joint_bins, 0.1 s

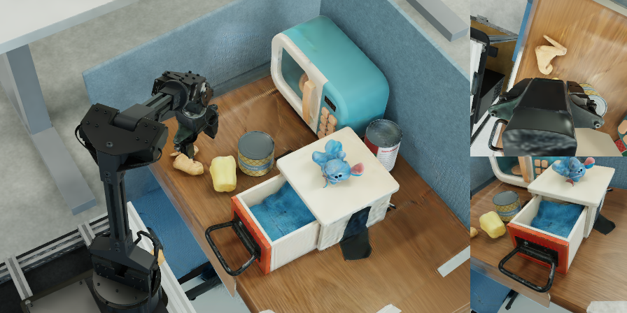R joints 40 3 31 2 50 -75, 217 180 89, 2 0 -100, 92 39 2, 44. Camera -142 -598 1175, 29 53 -80, 87 -48 0

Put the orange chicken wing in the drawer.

127 134 130 130 120 125 215
